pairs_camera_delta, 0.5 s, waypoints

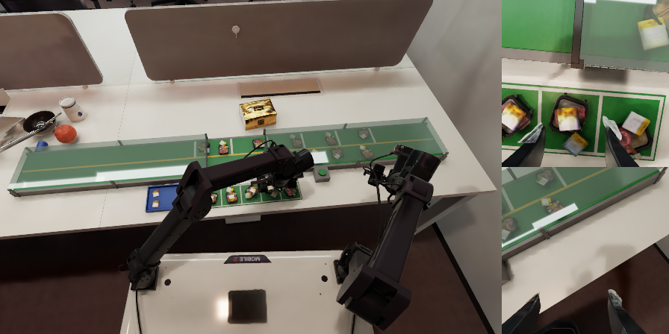R 417 38 809, 26 -7 96, 91 35 -22, 57. L 80 62 937, -7 26 96, 98 -13 11, 55. Camera 866, 1 -54 -84

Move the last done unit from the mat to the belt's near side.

R: position x=+0 y=+0 z=+0 rotation rx=+0.0 ry=-0.1 rz=+0.0 grip=+1 | L: position x=+18 y=+2 z=-7 rotation rx=+1.1 ry=+12.5 rz=+19.1 grip=+1
